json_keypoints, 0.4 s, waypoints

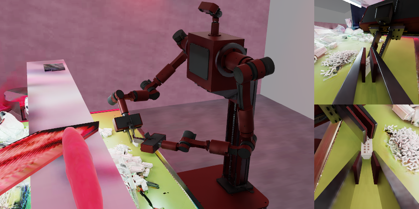R 470 -32 17, -8 64 -76, 99 13 0, 16. L 461 8 35, 68 -73 -6, -73 -68 0, 7. Camera 952 1673 878, -33 -88 -34, -94 35 0
{"right": {"points": [480.2, -108.6, 108.6, 452.4, -34.1, 17.0, 487.9, -29.5, 16.9]}, "left": {"points": [379.8, 95.8, 41.9, 451.6, -1.1, 35.3, 471.2, 17.1, 35.2]}}

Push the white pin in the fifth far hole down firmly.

{"right": {"points": [480.4, -108.5, 108.5, 442.5, -35.3, 16.9, 498.4, -28.1, 16.8]}, "left": {"points": [394.2, 96.6, 80.0, 452.6, -5.3, 50.1, 479.1, 15.4, 50.0]}}
